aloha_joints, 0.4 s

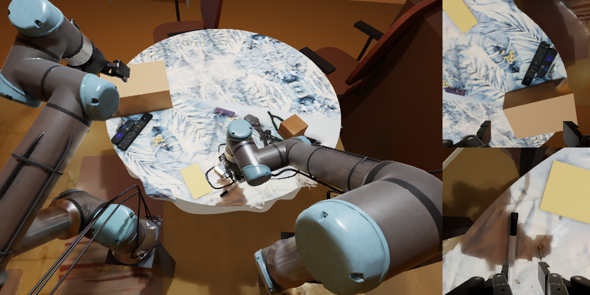R joints 116 -93 137 -135 -90 66, 265 -29 57, 0 0 -100, 65 76 0, 39. L joints 73 -125 111 -103 -82 -16, 376 366 425, 47 0 -88, -2 100 -1, 87. Camera -177 4 952, 54 2 -84, 8 -100 3
[1.272, -2.189, 1.943, -1.792, -1.433, -0.285, 1.00, 2.018, -1.616, 2.396, -2.349, -1.570, 1.159, 0.44]

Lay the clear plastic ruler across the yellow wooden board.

[1.272, -2.189, 1.943, -1.792, -1.433, -0.285, 1.00, 1.974, -1.514, 2.306, -2.360, -1.571, 0.719, 0.44]
